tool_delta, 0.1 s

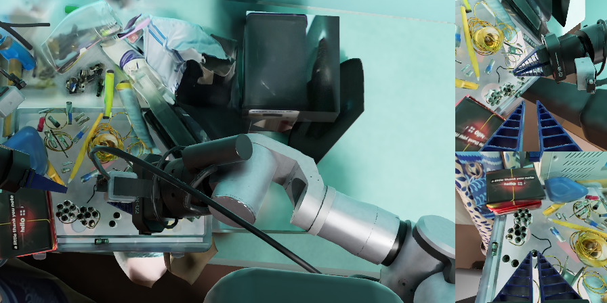R -189 1007 148, -80 60 -2, -3 0 100, 10. L -248 900 150, 69 71 -13, 66 -69 -30, 19. Camera 1090, 0 98 22, 100 0 0

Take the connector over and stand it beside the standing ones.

R498500500500499500515 L500500500500500500499
